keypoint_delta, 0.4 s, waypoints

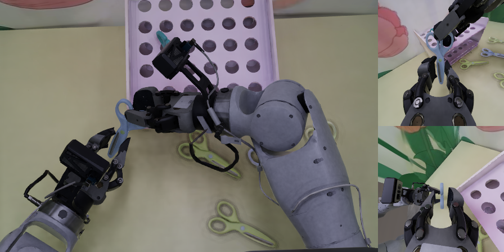R -91 843 252, -94 32 12, 31 63 71, 29. L -121 886 213, 49 20 85, 84 17 -52, 18. Camera 1037, 0 97 26, 100 0 0

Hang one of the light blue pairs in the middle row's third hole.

R498500500509519519491483479 L499500500521504487480496513
